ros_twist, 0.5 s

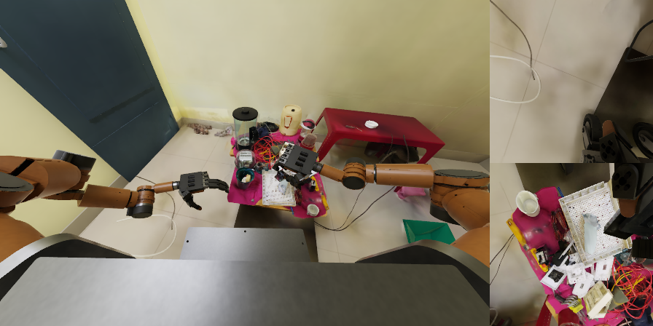R 569 -205 196, 14 7 -99, -90 -40 -16, 23, tips -92 -79 143, -105 -124 145, -59 -112 139, -37 -90 43, -19 -109 34. L 468 227 59, -31 -14 -94, 77 -61 -16, 148, tips -94 49 166, -180 205 118, -156 228 114, -37 90 39, -18 109 34. Base. Camera 97 -2 798, 67 1 -74, 2 -100 0

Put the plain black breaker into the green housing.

right_twist: {linear: {x: 0.031, y: 0.185, z: 0.020}, angular: {x: 0.72, y: 0.21, z: -0.44}}
right_gripper: {position: 0.021}
right_thumb: {thumb_x: 0.000, thumb_y: 0.000, thumb_z: 0.000}
right_index: {index_x: 0.000, index_y: 0.000, index_z: 0.000}
right_middle: {middle_x: 0.000, middle_y: 0.000, middle_z: 0.000}
right_ring: {ring_x: 0.000, ring_y: 0.000, ring_z: 0.000}
right_little: {little_x: 0.000, little_y: 0.000, little_z: 0.000}
left_twist: {linear: {x: 0.000, y: 0.000, z: 0.000}, angular: {x: 0.00, y: 0.00, z: 0.00}}
left_gripper: {position: 0.148}
left_thumb: {thumb_x: 0.000, thumb_y: 0.000, thumb_z: 0.000}
left_index: {index_x: 0.000, index_y: 0.000, index_z: 0.000}
left_middle: {middle_x: 0.000, middle_y: 0.000, middle_z: 0.000}
left_ring: {ring_x: 0.000, ring_y: 0.000, ring_z: 0.000}
left_little: {little_x: 0.000, little_y: 0.000, little_z: 0.000}
cmd_vel: {linear: {x: 0.000, y: 0.000}, angular: {z: 0.000}}
